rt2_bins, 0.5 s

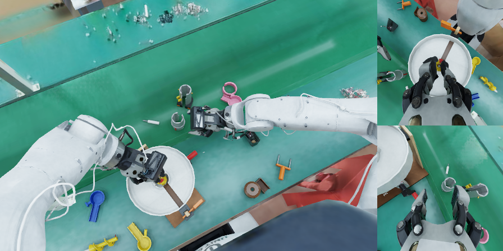R 455 -119 154, 42 72 -56, 90 -42 13, 62. L 325 54 216, -54 -47 -70, -65 76 0, 6. Camera 216 4 910, 29 -14 -95, -44 -90 0

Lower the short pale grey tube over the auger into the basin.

0 159 126 97 114 160 141 98 128 128 128 128 128 128 255
